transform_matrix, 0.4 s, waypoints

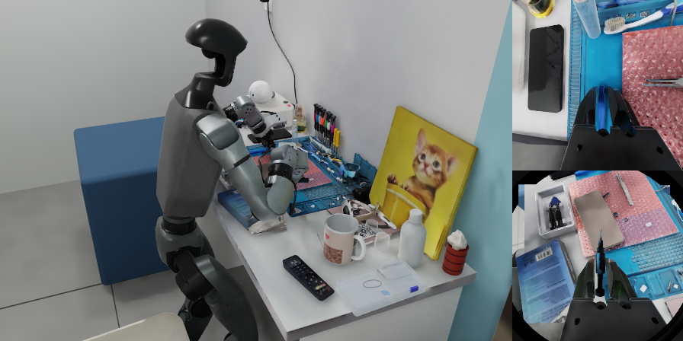R 219 -7 64, 8 69 -72, 97 -23 -11, 14. L 314 304 16, 52 17 -83, 2 -98 -19, 16. Camera -248 -1051 739, 30 82 -49, 94 -35 0
right matrix: 0.242 0.967 0.083 0.219 0.689 -0.231 0.686 -0.007 0.683 -0.109 -0.722 0.064; gripper: 0.014
left matrix: 0.851 0.016 0.524 0.314 -0.086 -0.982 0.170 0.304 0.517 -0.190 -0.834 0.016; gripper: 0.016

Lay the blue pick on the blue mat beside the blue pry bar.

right matrix: 0.236 0.968 0.088 0.219 0.690 -0.231 0.686 -0.007 0.684 -0.101 -0.723 0.064; gripper: 0.000
left matrix: 0.836 -0.057 0.545 0.302 -0.139 -0.984 0.111 0.297 0.530 -0.169 -0.831 0.039; gripper: 0.024
